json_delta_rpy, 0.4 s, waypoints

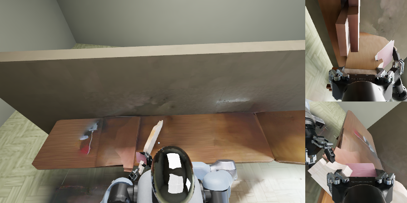R 297 172 131, 46 78 -43, 68 0 73, 91. L 240 171 43, 69 -72 2, 1 4 100, 87. Camera -85 52 1346, 62 0 -79, -3 -100 -2

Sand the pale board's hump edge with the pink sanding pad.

{"right": {"position": {"x": 39.5, "y": -16.9, "z": 41.9}, "rotation": {"roll": 0.2, "pitch": -0.5, "yaw": -0.8}, "grip": 0.48}, "left": {"position": {"x": 0.6, "y": -0.5, "z": 0.1}, "grip": 0.45}}
